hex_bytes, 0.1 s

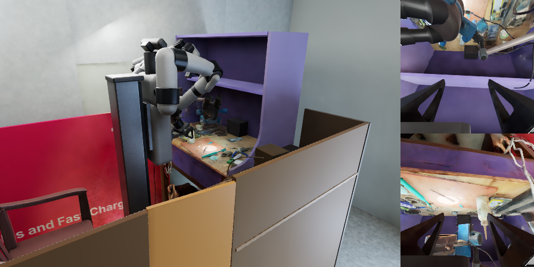R -79 516 1390, 43 80 41, -67 -1 74, 89. L 38 192 1482, 47 83 30, -59 5 80, 89. Camera 613, 0 34 94, 100 0 0

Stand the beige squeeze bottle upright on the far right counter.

7D485E8357AB7B679401F800800800800800800031
